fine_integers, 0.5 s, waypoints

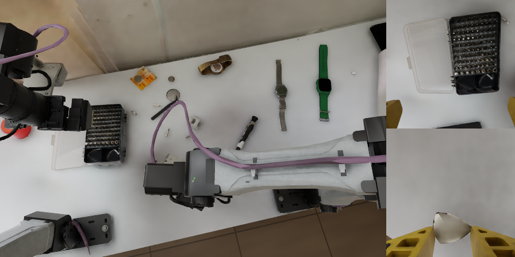R 55 -20 53, 0 1 -100, 79 -61 -1, 31. L 233 249 182, 16 -2 -99, -18 -98 -1, 94. Camera 7 2 689, 30 -5 -95, -16 -99 0
5542,-2011,5338,-28118,-13812,-45,3101,23256,24934,18235,31119,-2766,2466,9396

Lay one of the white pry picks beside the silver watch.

20923,-13253,6479,-26221,-17336,-205,2666,23257,24928,18236,31119,-2768,2466,9440
